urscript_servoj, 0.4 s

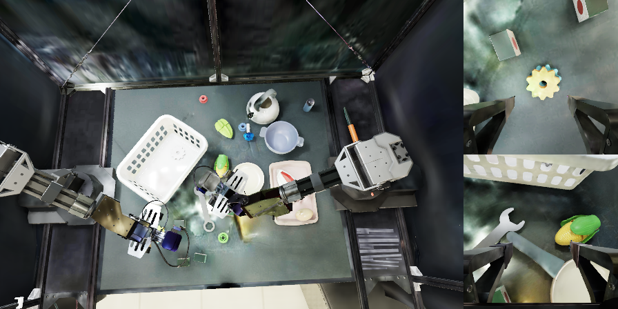R joints 14 19 13 -45 48 74, -2 9 87, 44 40 -80, 81 -57 16, 63. L joints -28 -3 40 0 51 -9, -136 225 66, -1 -3 -100, -94 34 0, 64. Camera -180 -27 1003, 30 -1 -96, -5 -100 0
servoj([0.2439, 0.3385, 0.2315, -0.7869, 0.8301, 1.2967]) # right
rq_move(3) # right
servoj([-0.4904, -0.0592, 0.7064, 0.0047, 0.8898, -0.1510]) # left
rq_move(0) # left

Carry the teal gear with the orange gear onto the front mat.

servoj([-0.4884, -0.0194, 0.6765, 0.0023, 0.9118, -0.1477]) # left
